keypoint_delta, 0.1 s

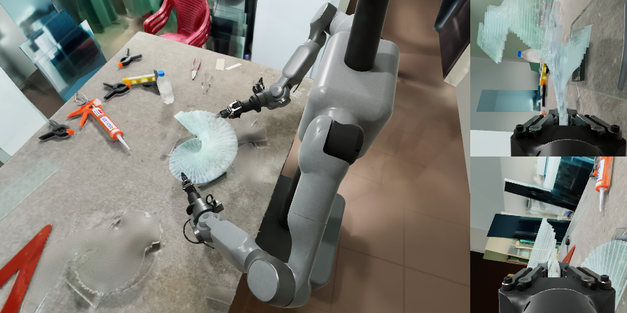R -77 893 773, -90 1 -44, -9 97 20, 17. L -207 989 552, -43 24 87, 22 96 -15, 13. Camera 1097, 0 84 54, 100 0 0

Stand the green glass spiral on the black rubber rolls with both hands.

R498494498499512502501479495 L495493501494482503501506498
